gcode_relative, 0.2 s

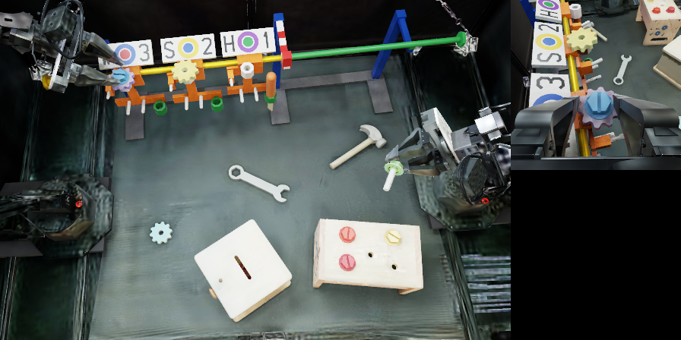R -18 -244 270, -7 79 -60, -42 -57 -70, 25. L 199 276 306, -11 -83 -55, -99 16 -4, 36. Camera -309 23 1003, 37 -1 -93, -6 -100 -2

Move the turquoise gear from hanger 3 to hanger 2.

T1 G91 G1 X0.3 Y0.0 Z0.6 A0.0 B0.0 C-0.1 S0.0
T2 G91 G1 X-1.8 Y-1.2 Z0.2 A0.0 B0.0 C0.0 S36.2
